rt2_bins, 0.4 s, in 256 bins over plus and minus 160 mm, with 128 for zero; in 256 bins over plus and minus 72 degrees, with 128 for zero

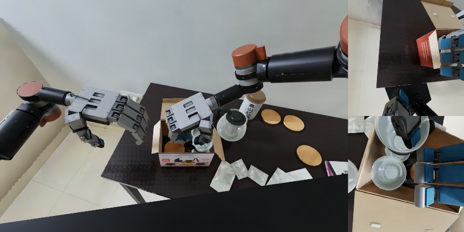R 430 -112 123, 0 -26 -97, -42 -87 23, 0, tips -99 -73 130, -82 -85 115, -50 -87 91, -26 -104 88. L 440 156 190, -2 0 -100, 21 -98 0, 96, tips -102 49 143, -130 164 143, -101 180 142, -69 189 140. Base. Head -8 52. Camera 129 -9 682, 61 -8 -79, -13 -99 0

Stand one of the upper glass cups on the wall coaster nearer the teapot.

0 129 129 161 129 127 128 255 128 128 128 128 128 128 128 128 128 128 128 128 128 128 128 128 128 128 80 128 128 128 128 128 128 128 128 128 128 128 128 128 128 128 128 128
